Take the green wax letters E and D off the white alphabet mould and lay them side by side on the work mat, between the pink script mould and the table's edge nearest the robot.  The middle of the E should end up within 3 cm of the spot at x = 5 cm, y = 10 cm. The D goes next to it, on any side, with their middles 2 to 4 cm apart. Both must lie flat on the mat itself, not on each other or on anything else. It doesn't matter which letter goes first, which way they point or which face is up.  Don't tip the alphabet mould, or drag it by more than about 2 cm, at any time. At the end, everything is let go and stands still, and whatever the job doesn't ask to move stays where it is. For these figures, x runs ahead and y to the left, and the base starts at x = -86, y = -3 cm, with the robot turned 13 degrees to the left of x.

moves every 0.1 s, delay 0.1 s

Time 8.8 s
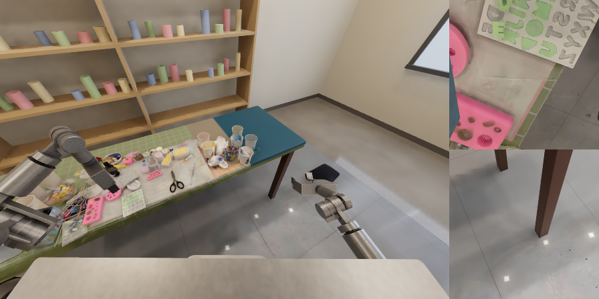C544 R598674365500566576600501500082e603639247 L375648340500600500576500435056e353599286 E500543

B519494486
B518494486
B519493486
B518493486
B514495490
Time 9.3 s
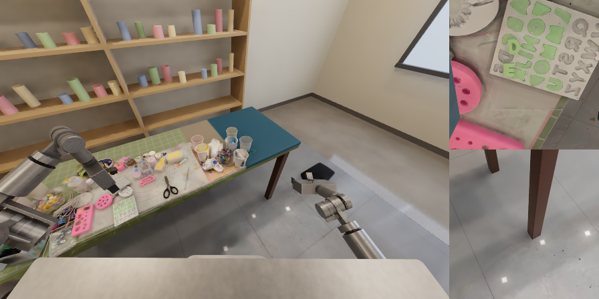C544 R600674364500566576600501499082e604638247 L377647342500600500576500435056e354598287 E500543

B509497494
B505499497
hold
hold
hold
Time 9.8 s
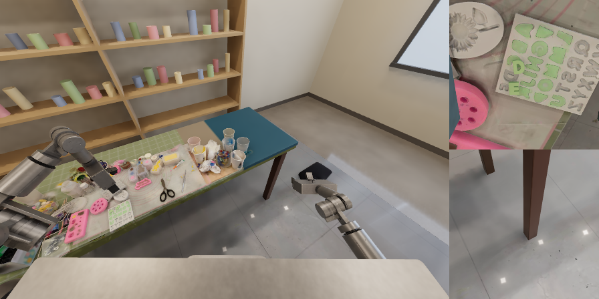C543 R600670371498566576600501502082e607634253 L377644342500600500577500437056e356595288 E500543

hold
L497506498500500500466
L494512496500500500466
L489524492500498500480
L485534489500497500495
L483542487499497501500
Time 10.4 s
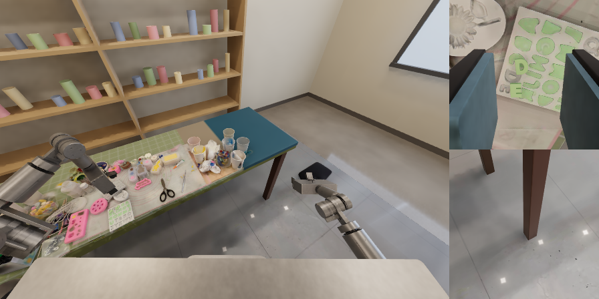C543 R600670370498566576600501501082e607634253 L374651340501600501578500438024e355598283 E500543

L482545487499497501500
L487539489499497500500
L491532492
L496522496499498500500
L498514497
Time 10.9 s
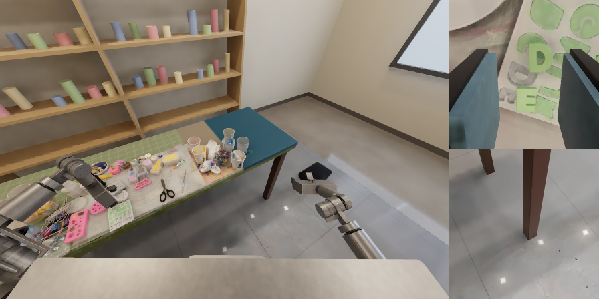C543 R600670371498566576600501502082e607634253 L367669336500600501581500442023e353604275 E500543

L500506499
hold
hold
hold
L503509499
L506517497
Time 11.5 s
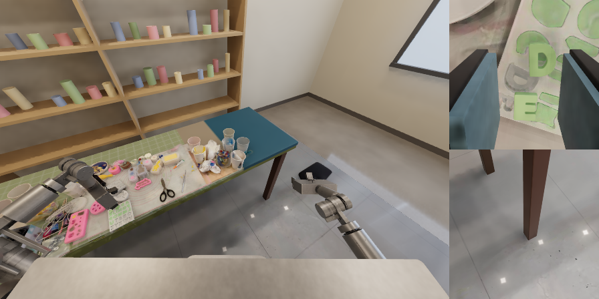C543 R600670371498566576600501502082e607634253 L367673336500600500582500443023e354606274 E500543

L504517497
L501513499
L500507499
L500502499
hold
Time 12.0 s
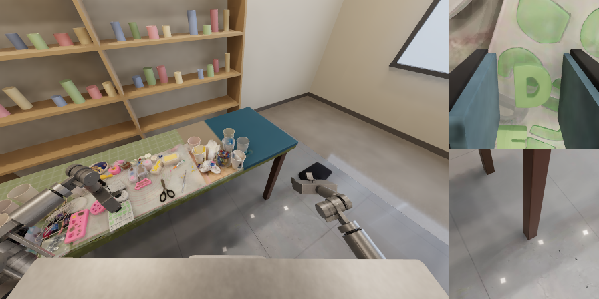C543 R600670371498566576600501502082e607634253 L368679335500600500582500443023e356608273 E500543

hold
L500501500501501500500
L500502500
L500500500
L500500500
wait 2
L500500500500500500486
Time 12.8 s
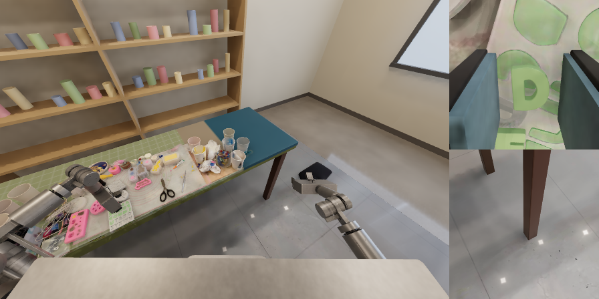C543 R600670371498566576600501502082e607634253 L368679335500600501582500442023e356608273 E500543

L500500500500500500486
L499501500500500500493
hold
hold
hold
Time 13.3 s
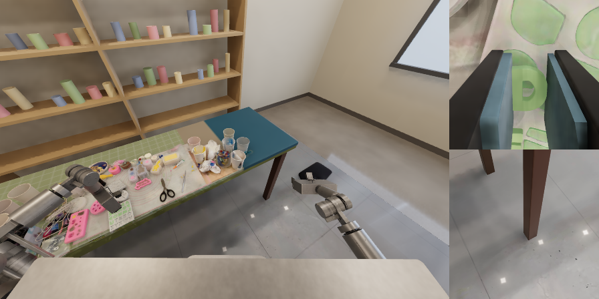C543 R600670371498566576600501502082e607634253 L369679335501600500582500443012e356608273 E500543

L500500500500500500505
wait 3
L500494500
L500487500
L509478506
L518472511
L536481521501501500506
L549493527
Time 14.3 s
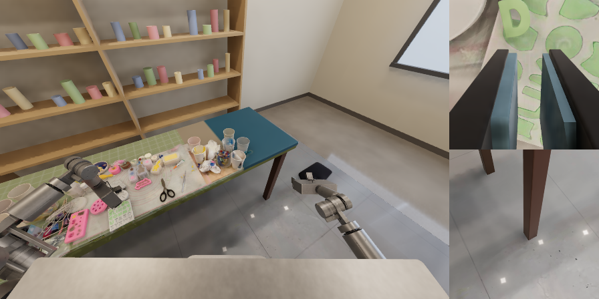C543 R600670371498566576600501502082e607634253 L374671337500600500582500443008e357607277 E500543

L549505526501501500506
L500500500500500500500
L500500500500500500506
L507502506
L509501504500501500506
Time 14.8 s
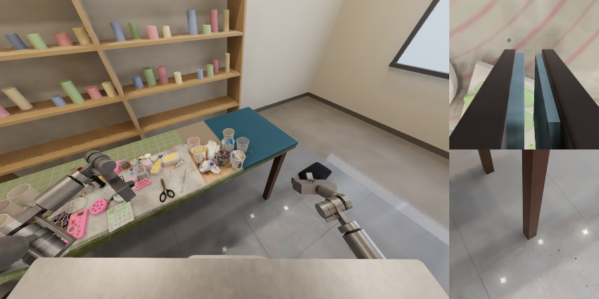C543 R600670370498566575600501501082e607634253 L385671344499600500582501442003e365608284 E500543

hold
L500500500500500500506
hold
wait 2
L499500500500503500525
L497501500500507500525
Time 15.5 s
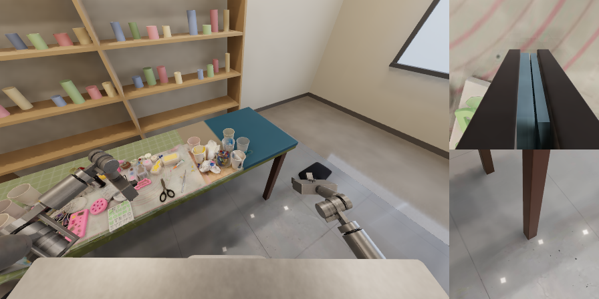C543 R600670370498566575600501501082e607634253 L386671344499600500581501441006e366608285 E500543

L495501499500514500513
L493501498500520500500
L490502497500525500500
L487502496500529500500
L485502495500532500500
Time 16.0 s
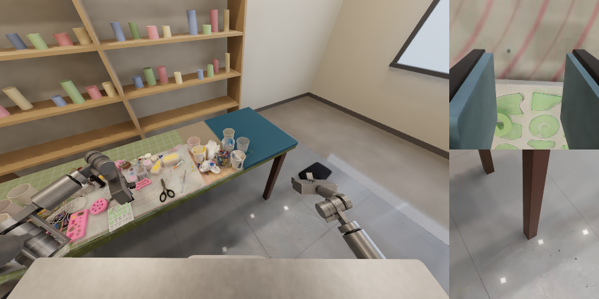C543 R600670370498566575600501501082e607634253 L383671344500600501555501416025e362605284 E500543

L484503495500534500500
L485504496499535500500
L487503496499534501500
L489502497500532501500
L490503497500531500500
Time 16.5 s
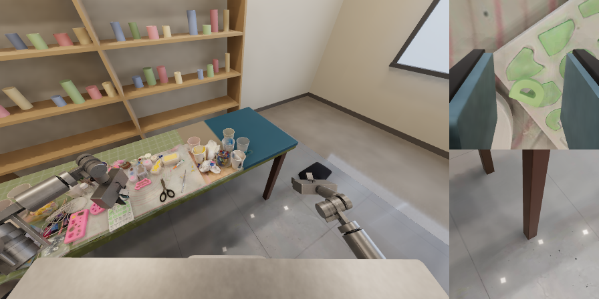C543 R600670370498566575600501501082e607634253 L376673341500600500493500400025e355600282 E500543

L493503498500526500500
L494503498500522500500
L497503499500516500500
L498502500500509500500
L499501500500504500500
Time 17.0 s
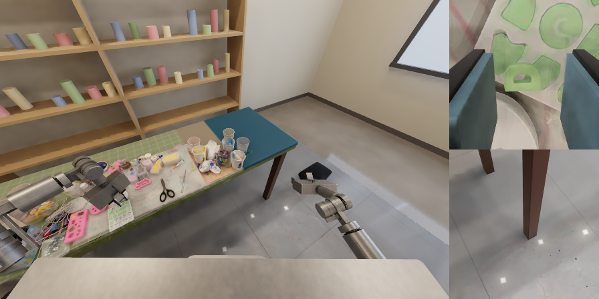C543 R600670370498566575600501501082e607634253 L374675341500600501454501411025e352597281 E500543

hold
hold
hold
L503504501499497500500
L505507502499494500500
L505509501500496500500
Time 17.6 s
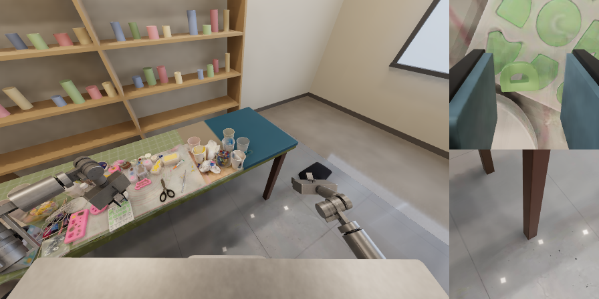C543 R600670370498566575600501501082e607634253 L374676341500600500454500411025e352597282 E500543

L501510500
L500507500
hold
hold
hold
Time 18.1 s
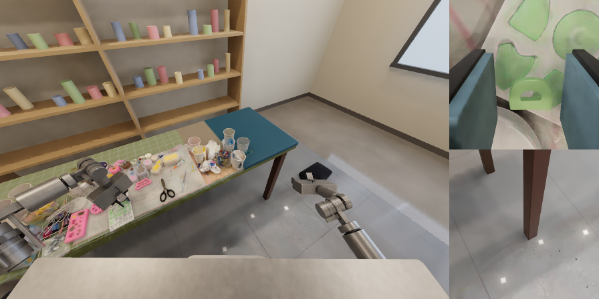C543 R600670370498566575600501501082e607634253 L374678342500600500456500410025e354598282 E500543

L501499499
L501497498
L502499498
L503501498
L502501499
hold
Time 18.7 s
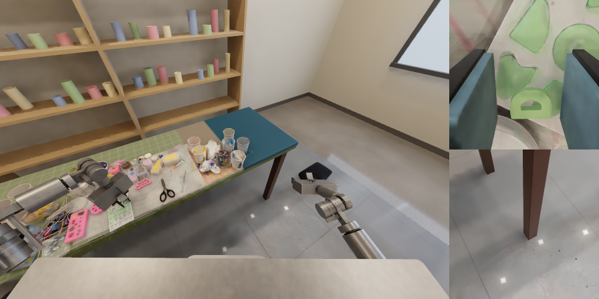C543 R600670370498566575600501501082e607634253 L375678341500600500456500410025e354599282 E500543

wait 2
L500501499
L499502500
L500503500
L500503500
L500503500
L500503500
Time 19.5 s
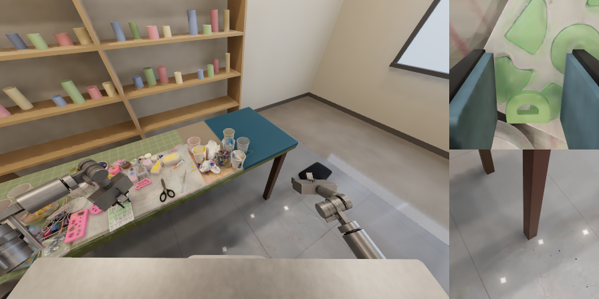C543 R600670370498566575600501501082e607634253 L375679341500600500456500410025e354599282 E500543

L500502500
L500500500
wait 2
L500499499
L500498499
hold
L500500500500500500485
L501500500500500500485
